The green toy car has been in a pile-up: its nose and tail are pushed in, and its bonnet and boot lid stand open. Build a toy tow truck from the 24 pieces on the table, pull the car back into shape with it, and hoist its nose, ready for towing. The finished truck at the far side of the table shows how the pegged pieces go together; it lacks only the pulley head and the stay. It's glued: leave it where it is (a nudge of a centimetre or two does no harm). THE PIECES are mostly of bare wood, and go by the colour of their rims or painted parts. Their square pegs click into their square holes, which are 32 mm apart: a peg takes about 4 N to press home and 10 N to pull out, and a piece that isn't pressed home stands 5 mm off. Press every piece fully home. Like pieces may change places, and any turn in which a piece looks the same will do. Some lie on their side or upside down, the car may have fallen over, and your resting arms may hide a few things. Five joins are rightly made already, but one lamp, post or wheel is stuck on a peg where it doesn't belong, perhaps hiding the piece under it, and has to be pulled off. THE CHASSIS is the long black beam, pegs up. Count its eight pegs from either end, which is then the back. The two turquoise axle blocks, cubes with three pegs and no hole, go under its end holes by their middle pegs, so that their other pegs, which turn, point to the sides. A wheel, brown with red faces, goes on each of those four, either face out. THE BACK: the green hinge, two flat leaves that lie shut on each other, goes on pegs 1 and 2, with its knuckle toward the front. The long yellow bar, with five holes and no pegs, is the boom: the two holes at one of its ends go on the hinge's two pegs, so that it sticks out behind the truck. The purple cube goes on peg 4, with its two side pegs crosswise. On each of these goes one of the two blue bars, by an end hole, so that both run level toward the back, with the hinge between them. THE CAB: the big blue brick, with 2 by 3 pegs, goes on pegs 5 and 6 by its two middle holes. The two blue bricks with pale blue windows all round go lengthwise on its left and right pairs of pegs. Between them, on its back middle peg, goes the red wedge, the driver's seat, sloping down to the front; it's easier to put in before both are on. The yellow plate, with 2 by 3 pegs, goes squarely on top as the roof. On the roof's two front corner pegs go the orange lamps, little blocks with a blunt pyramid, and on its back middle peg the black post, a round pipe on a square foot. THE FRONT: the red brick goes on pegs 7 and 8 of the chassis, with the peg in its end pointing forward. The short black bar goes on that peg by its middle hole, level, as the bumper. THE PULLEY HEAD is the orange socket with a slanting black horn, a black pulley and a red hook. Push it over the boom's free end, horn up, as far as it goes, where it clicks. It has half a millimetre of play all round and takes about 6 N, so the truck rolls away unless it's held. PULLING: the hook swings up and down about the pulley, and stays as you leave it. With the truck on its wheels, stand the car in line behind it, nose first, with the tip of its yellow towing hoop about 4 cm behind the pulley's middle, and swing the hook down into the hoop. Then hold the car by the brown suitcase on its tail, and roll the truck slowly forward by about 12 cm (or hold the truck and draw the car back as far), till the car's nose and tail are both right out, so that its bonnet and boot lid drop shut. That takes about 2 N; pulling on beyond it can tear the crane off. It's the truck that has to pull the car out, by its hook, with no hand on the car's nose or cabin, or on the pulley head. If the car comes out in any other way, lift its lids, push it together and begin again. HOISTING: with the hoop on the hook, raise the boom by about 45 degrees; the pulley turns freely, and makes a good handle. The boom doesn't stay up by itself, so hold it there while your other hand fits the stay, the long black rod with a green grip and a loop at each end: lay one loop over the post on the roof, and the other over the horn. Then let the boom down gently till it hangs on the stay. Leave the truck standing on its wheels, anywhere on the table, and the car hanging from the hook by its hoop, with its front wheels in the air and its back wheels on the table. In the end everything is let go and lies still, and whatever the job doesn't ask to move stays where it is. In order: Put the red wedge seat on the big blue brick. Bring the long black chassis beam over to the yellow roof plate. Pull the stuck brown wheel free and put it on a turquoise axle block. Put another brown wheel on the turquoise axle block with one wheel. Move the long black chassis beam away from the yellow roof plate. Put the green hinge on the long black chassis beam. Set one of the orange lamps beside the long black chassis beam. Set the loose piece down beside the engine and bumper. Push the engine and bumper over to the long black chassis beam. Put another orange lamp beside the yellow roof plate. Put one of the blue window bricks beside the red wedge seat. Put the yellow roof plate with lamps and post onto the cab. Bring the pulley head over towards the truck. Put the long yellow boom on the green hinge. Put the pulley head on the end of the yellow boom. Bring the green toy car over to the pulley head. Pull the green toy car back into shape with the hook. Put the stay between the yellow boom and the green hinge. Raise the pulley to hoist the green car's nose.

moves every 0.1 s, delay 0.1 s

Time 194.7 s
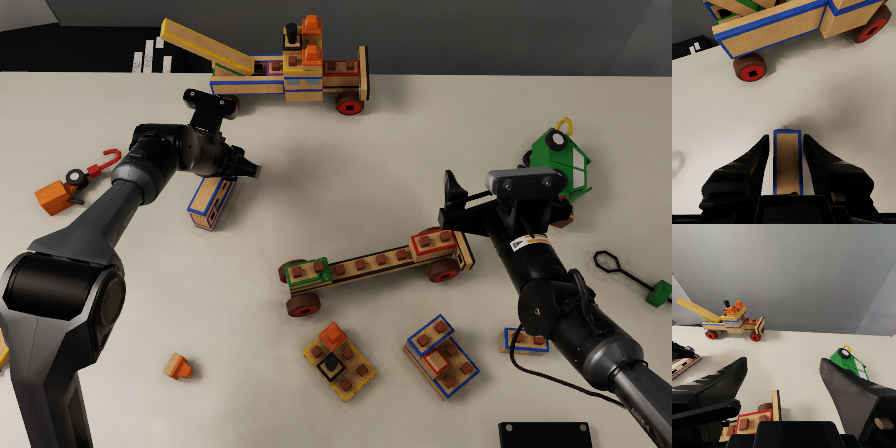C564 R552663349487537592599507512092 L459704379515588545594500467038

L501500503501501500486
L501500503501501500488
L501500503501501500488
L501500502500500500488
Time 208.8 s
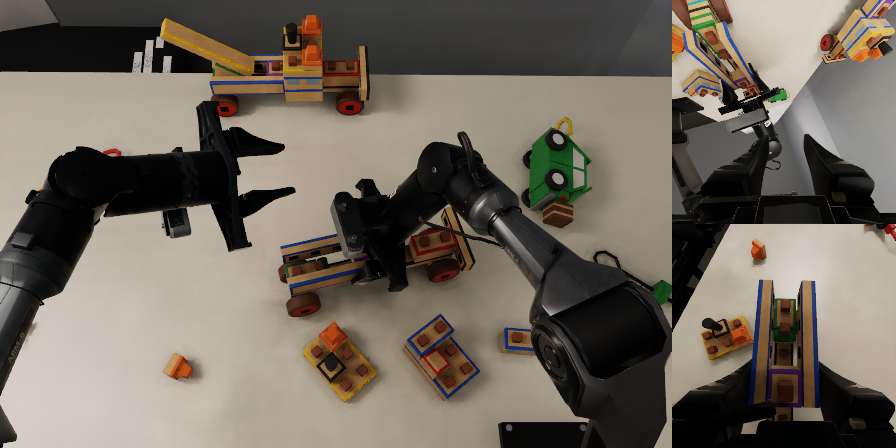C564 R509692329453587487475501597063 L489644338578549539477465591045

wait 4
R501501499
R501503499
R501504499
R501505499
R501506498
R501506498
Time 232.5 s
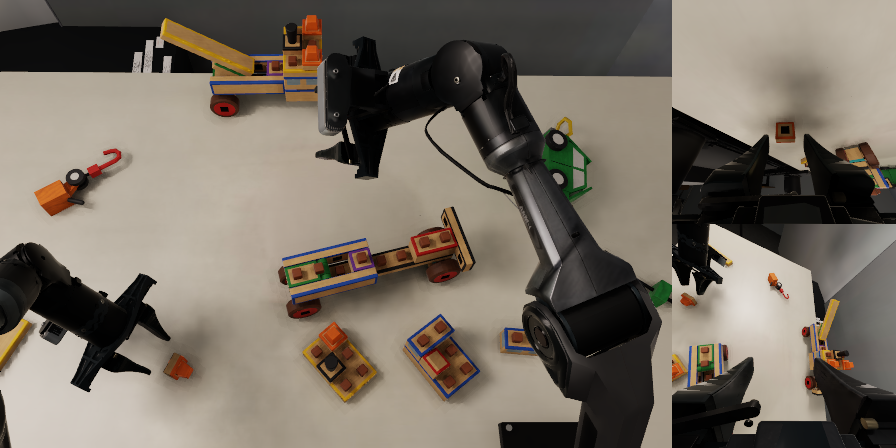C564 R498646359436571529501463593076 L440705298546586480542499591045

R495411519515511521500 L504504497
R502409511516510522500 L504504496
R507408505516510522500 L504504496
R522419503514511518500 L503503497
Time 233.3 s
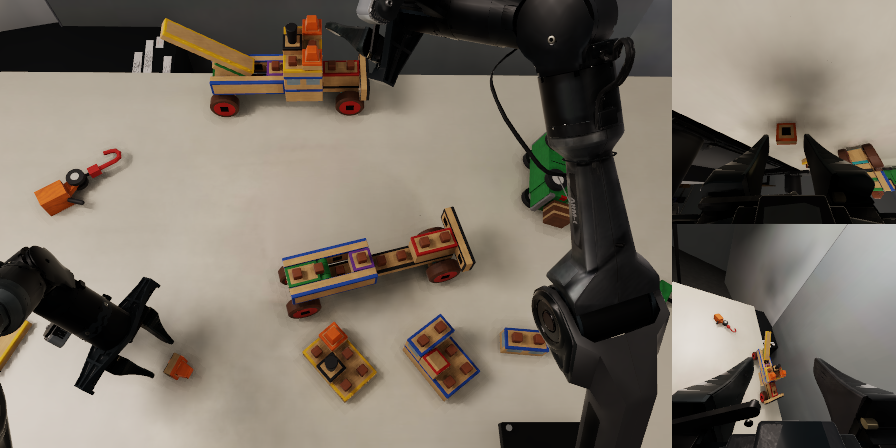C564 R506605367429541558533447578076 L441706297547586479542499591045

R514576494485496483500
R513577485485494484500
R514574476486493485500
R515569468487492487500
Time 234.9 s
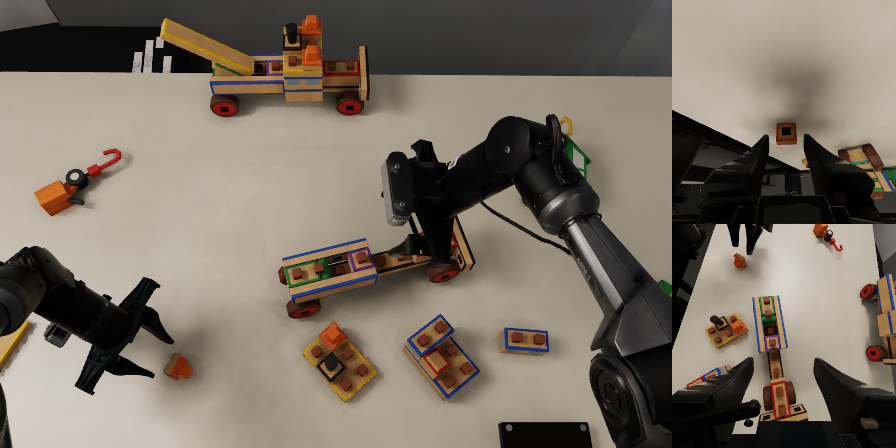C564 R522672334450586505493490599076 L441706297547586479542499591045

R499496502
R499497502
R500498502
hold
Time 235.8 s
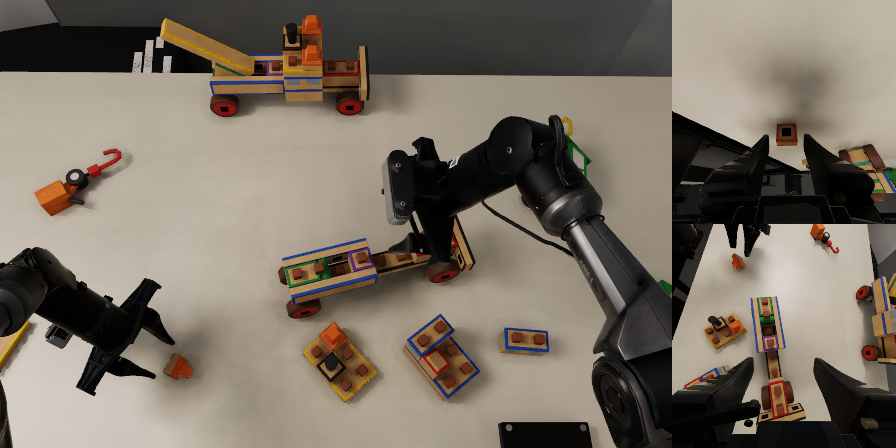C564 R522671334450586507493488599076 L441707296547586479542500591045

L510519497
L507513499
L505509500
L503504500
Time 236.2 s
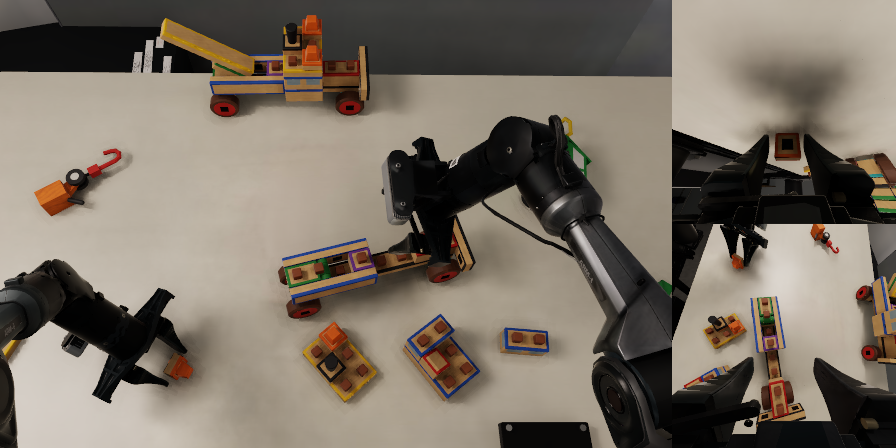C564 R522671334450586507493488599076 L444713295547586479542500591045

L501502500
L500501500500500500473
L500500500500500500473
L500500500500500500486
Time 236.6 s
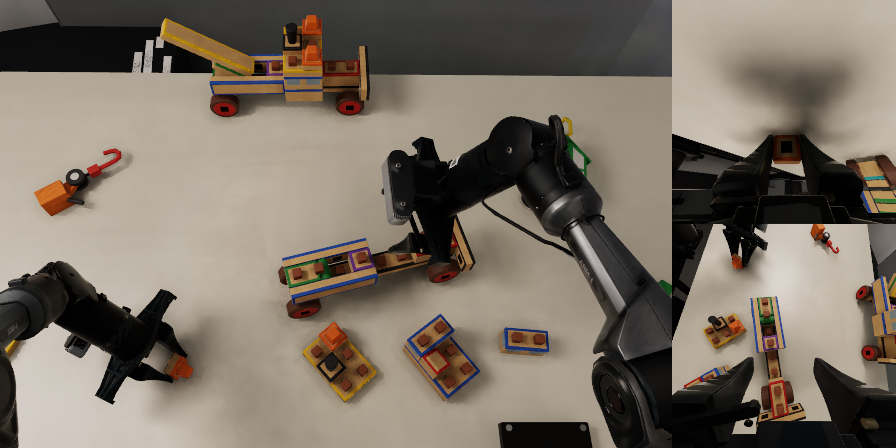C564 R522671334450586507493488599076 L445713295547586479542499591032

L500500500500500500489
L500500500500500500489
L500500500500500500489
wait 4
R494497498496505504470 L502486503501499499490
R489493496492511508470 L504472505
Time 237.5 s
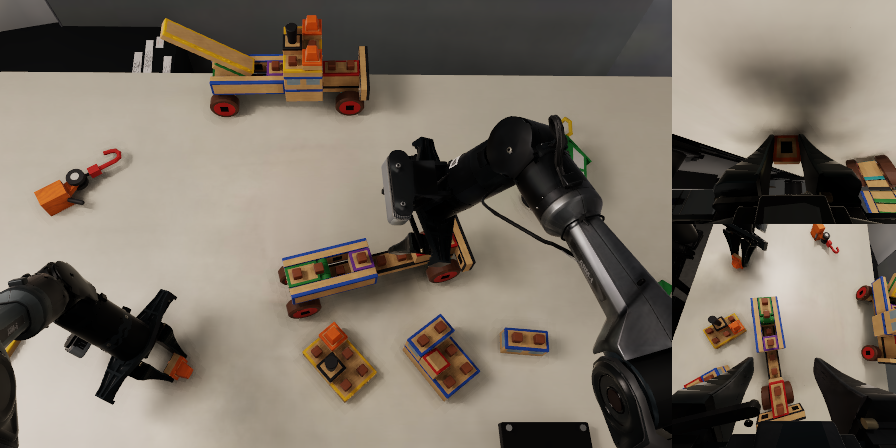C564 R522671334450586507493488599070 L445713295547586479542499591030

R482487493485519513483 L518457520506494495490
R476482492480526518500 L531450534510490492490
R472477491475530521500 L544445543513487487490
R470475491471532522500 L552441547514486483490
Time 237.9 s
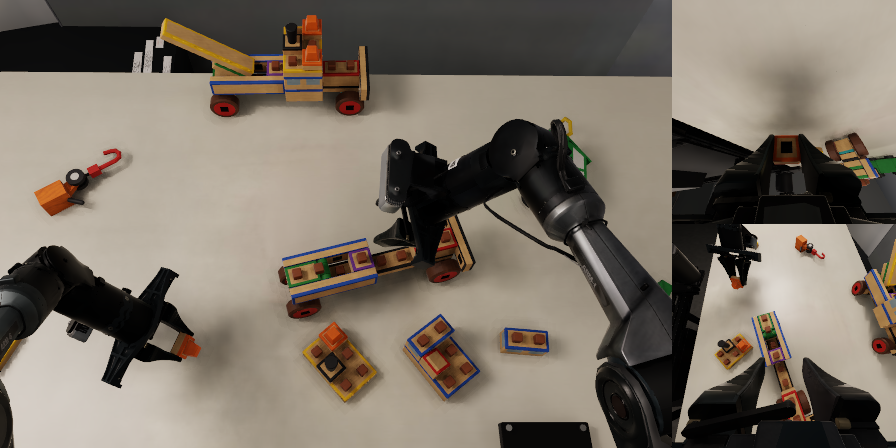C564 R517668332441580505514504599047 L451702303552585489536490593030

R471472491469531523500 L557438544514486479490
R472471491467531523500 L559435541514487477490
R474471492467528523500 L558436537514487475490
R476471494467526522500 L556437537514486475490
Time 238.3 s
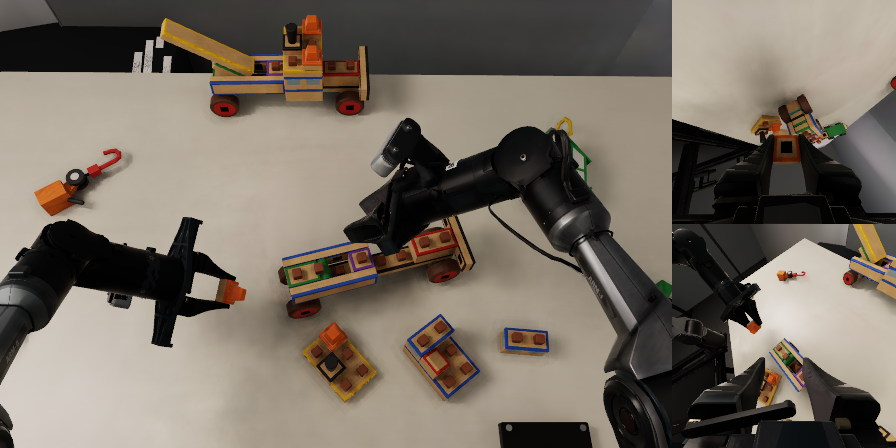C564 R509660330426567505542541581047 L469684316570571510518470594030

R478475496471522519500 L548442533511486476490
R480478497474519517500 L541446529510487478490
R478489499482512512500 L531454523507489481490
R474499501489507508500 L524460519507491484490
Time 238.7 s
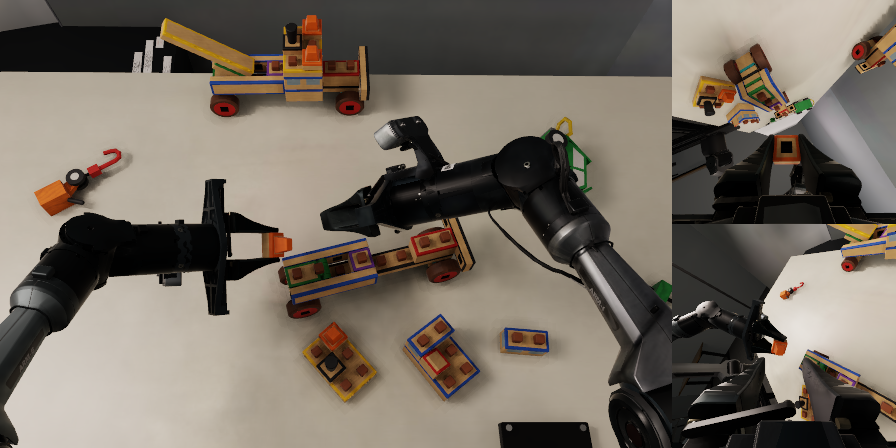C564 R502653328416553506548570552047 L485668326582550527494459591030

R480502502495503504500 L514472513505494490490
R489503502497502502500 L507481507504497495490
R496502503497501502500 L502487504504499498490
R498501503498501502500 L501489502503500499490
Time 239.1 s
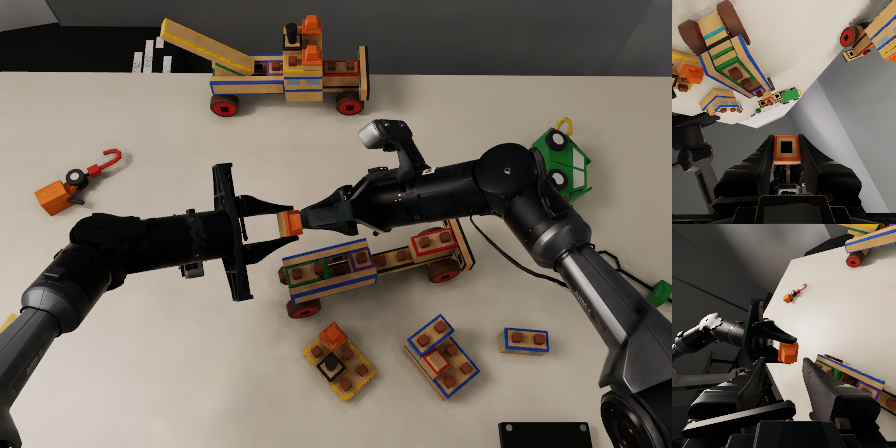C564 R497653328414551507548574547047 L490663330585541534484458589030

R498501502498501502500 L501489502503500499490
R498501502 L501489502503500499490
R499501502 L500492501
L500495500
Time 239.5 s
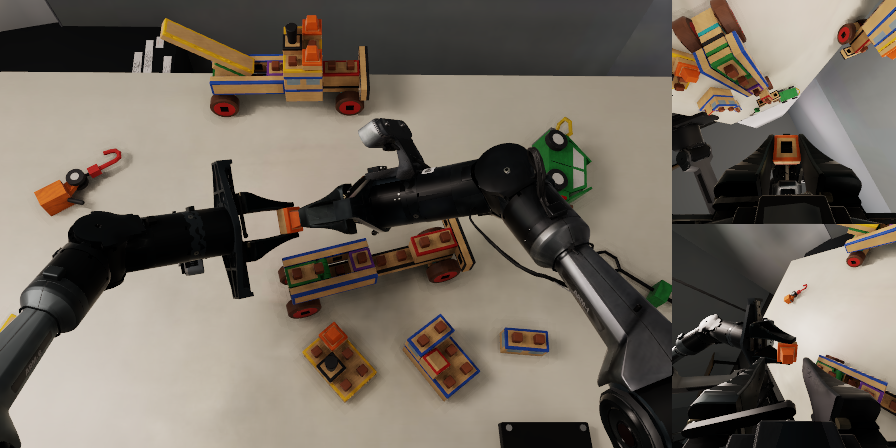C564 R497653328413550507547576546047 L490661330585540535484456589030

L500497500
hold
hold
hold
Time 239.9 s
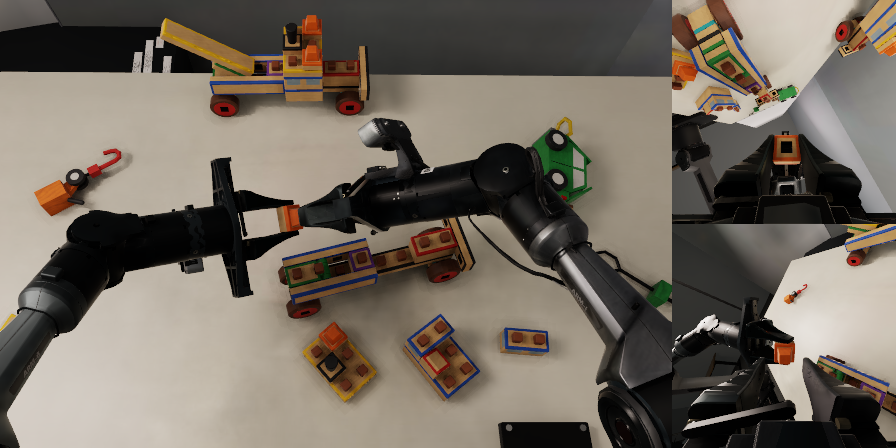C564 R496653329413549507547576545047 L490660330585539535484456588030

hold
R492505501
R485509502501500501500
R480511502
R478510501
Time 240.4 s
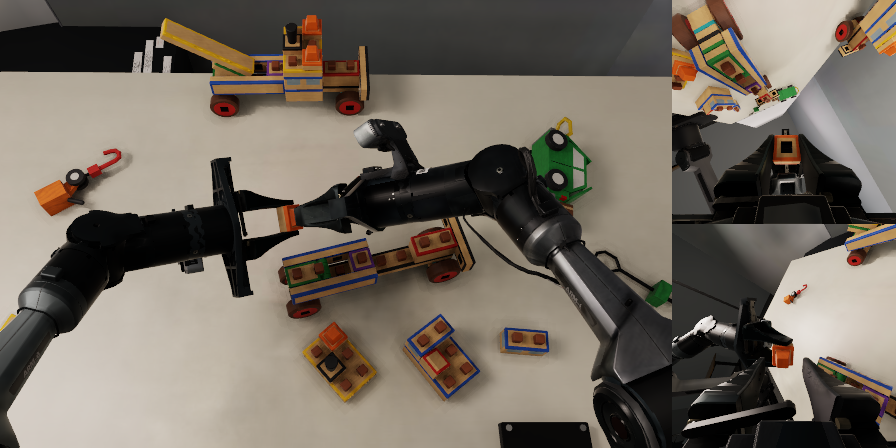C564 R494655329413549507546576545047 L490660330585539535484456588030

R483507499
R488504499
R493500499
R496498499
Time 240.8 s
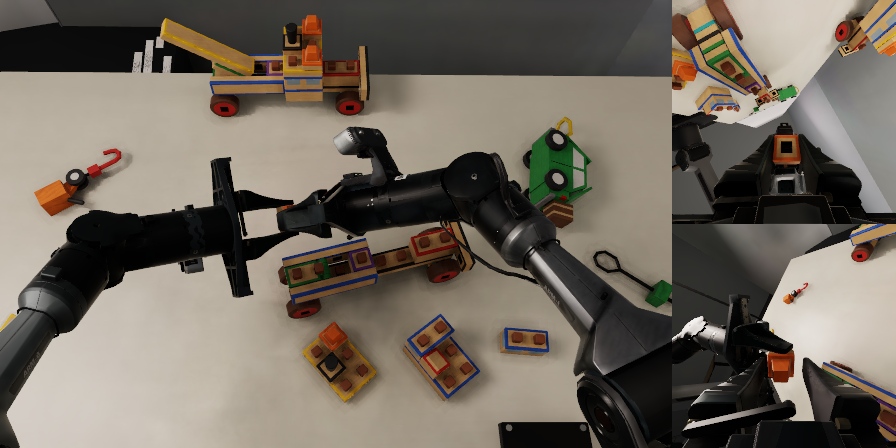C564 R490659330413549507547576545047 L490660330585539535484456588030

R496497499
R497497499
R497497499
R497497499
R497497499
R498497500
R499498500500500501471
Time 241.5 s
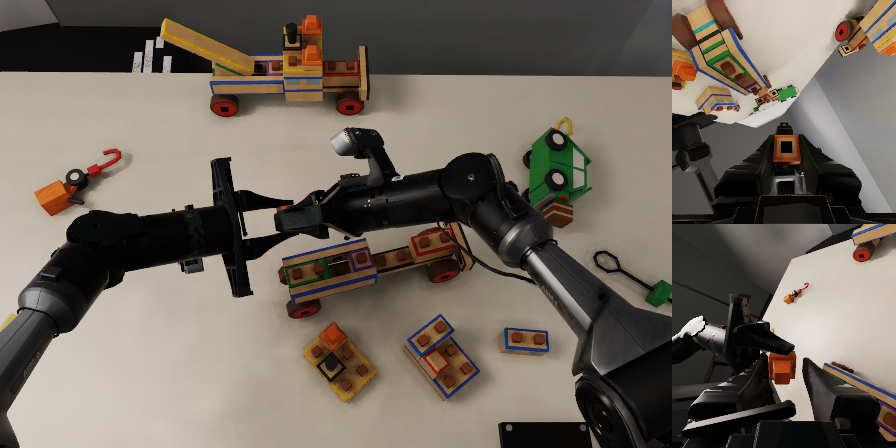C564 R489658329413549507546576545047 L490660330585539535484456588030

R500499500500500500471
R500500500500500500485
R500500500500500500488
R500500500500500500488
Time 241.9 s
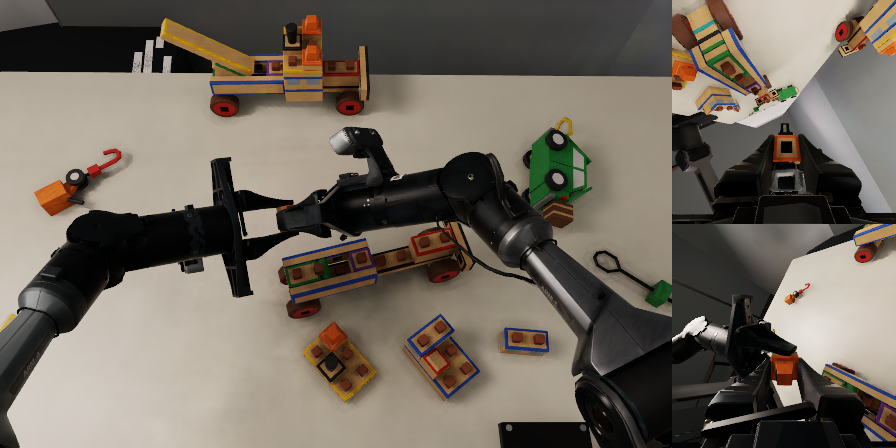C564 R489658329413548507546576545031 L490660330585539535484455588030

R500500500500500500488
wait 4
R505487496 L500500500500500500516
R509475492501500499490 L500500500500500500516
R518456484501500498490 L500500500500500500510
R526443477502501497490
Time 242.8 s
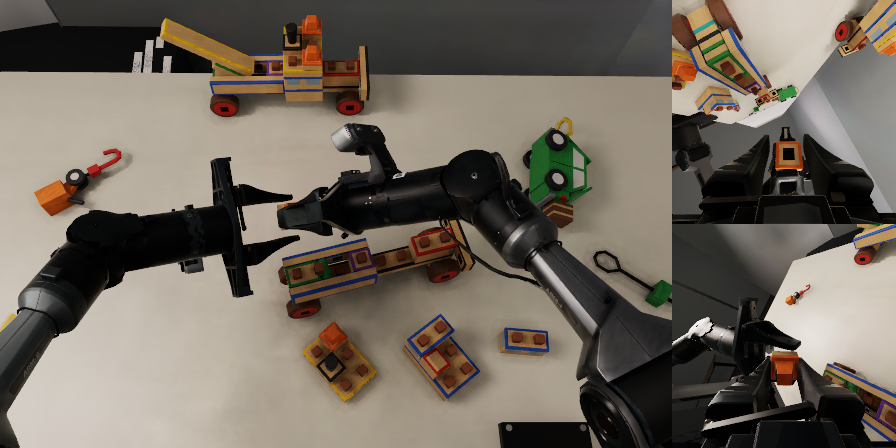C564 R489654328413549508546576545031 L490660330585539535484455588044

R532456458501500487490 L489494496
R536476443501499476490 L477488492501500500500
R534515438502497465490 L469471490508499503500
R532544439503495459490 L467460490515497506500
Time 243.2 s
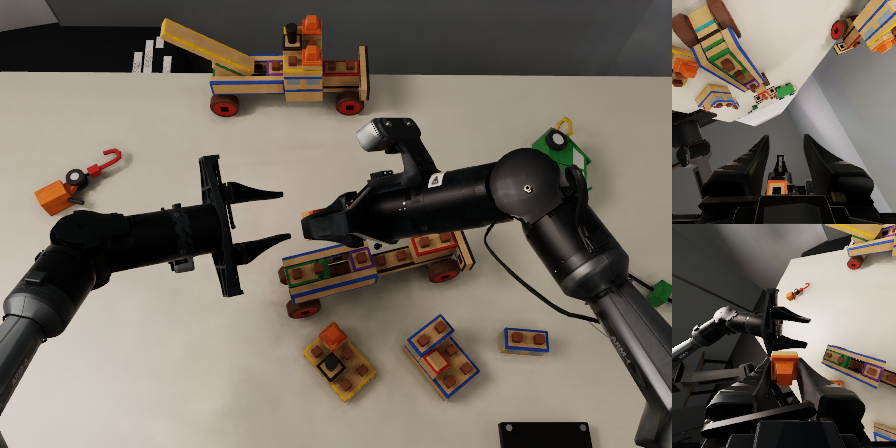C564 R499640315421561509557567548031 L486656329585537537483453587045

R531565452506493456490 L473454493519496508500
R533576464507493454490 L479453496520495508500
R529582478506492458490 L484462497517495507500
R524585488503493462490 L486470498514495506500
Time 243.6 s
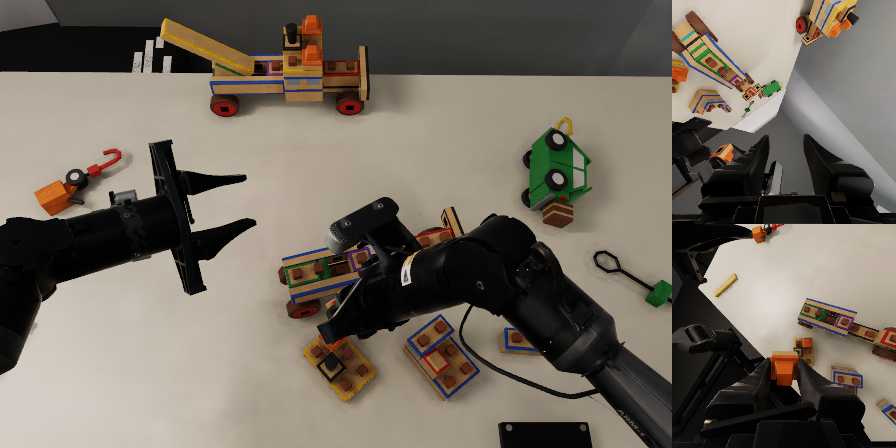C564 R506659298457590507574531559030 L478639326582533547484435574045

R516584494498495469490 L490485501508496504500
R511581497495497474490 L493495503503497503500
R510570496495498480490 L495502505501497502500
R511562495495498484490 L495503505500497502500
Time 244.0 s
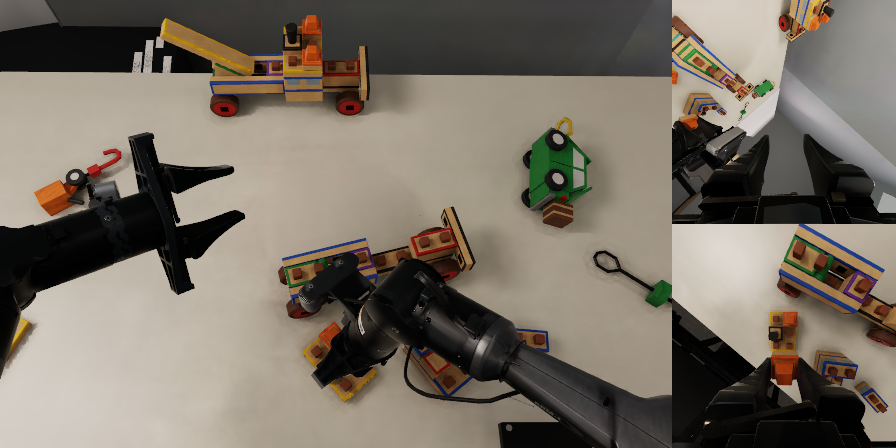C564 R510685294489599501576507565030 L476633325580531551484429568045

R509548497497499489490 L496503505501497502500
R507539499499499494490 L496503505501497502500
R506524500501500497490 L496502504
R506513500 L498502502
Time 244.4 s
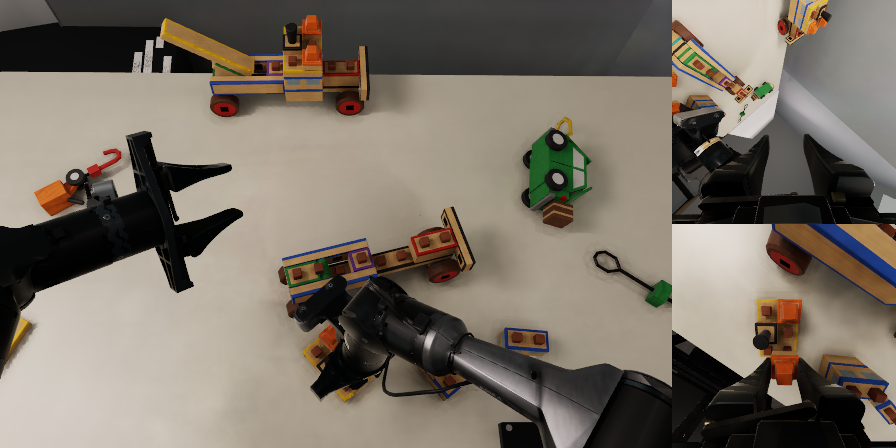C564 R512701293499600497576502565030 L476633326579532552484428568045

R505506500
R506504500
R506504500
R506504500
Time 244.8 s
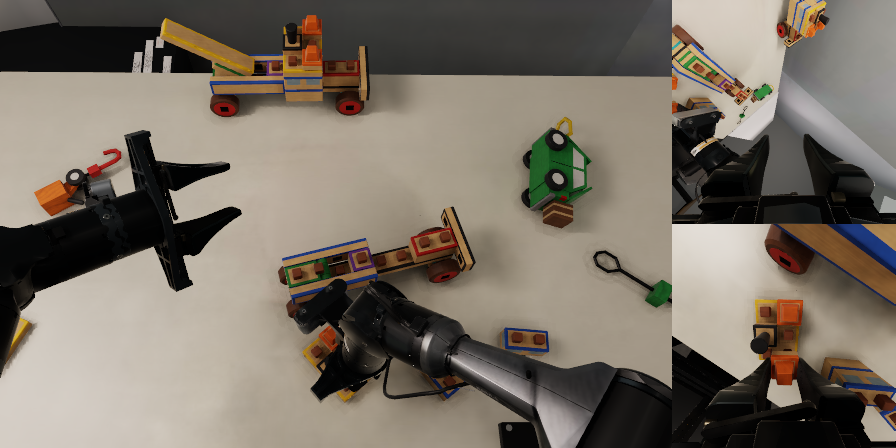C564 R512702293499600498576502565030 L475633326578532553484428567045

R505503500
R503502500
hold
hold
